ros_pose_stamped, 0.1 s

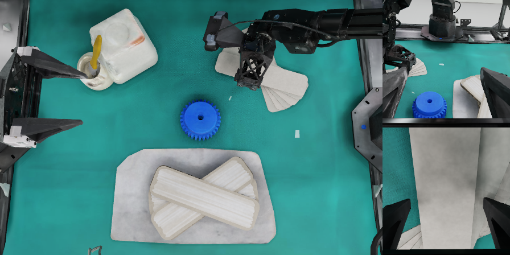R 156 -140 26, 0 0 -100, 96 -29 0, 70. L -4 183 304, -1 -100 -6, -100 0 5, 70. Camera -153 3 811, 20 0 -98, 1 -100 0
right_pose: {position: {x: 0.1565, y: -0.1402, z: 0.0259}, orientation: {x: 0.804, y: 0.595, z: 0.002, w: 0.001}}
right_gripper: {position: 0.0698}
left_pose: {position: {x: -0.0041, y: 0.1833, z: 0.3042}, orientation: {x: 0.525, y: -0.503, z: 0.472, w: 0.499}}
left_gripper: {position: 0.0697}

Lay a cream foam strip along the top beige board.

right_pose: {position: {x: 0.1554, y: -0.1422, z: 0.0201}, orientation: {x: 0.804, y: 0.594, z: -0.007, w: 0.005}}
right_gripper: {position: 0.0701}
left_pose: {position: {x: -0.0041, y: 0.1833, z: 0.3043}, orientation: {x: 0.524, y: -0.503, z: 0.472, w: 0.499}}
